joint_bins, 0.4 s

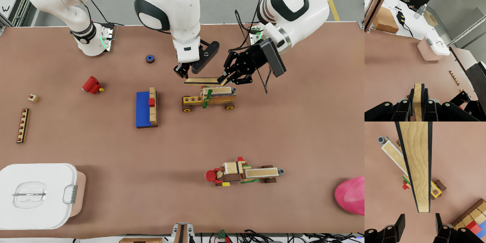R joints 19 27 45 -89 -16 112 16, 370 45 284, -4 8 -100, 77 -64 -8, 51. L joints -31 -15 -4 -141 -105 155 71, 468 155 364, 42 -80 -44, -44 -60 67, 17. Camera 830 28 933, -35 -2 -94, 0 100 -2

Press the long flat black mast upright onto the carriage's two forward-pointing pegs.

128 128 128 126 127 131 129 181 128 129 128 129 128 128 128 0
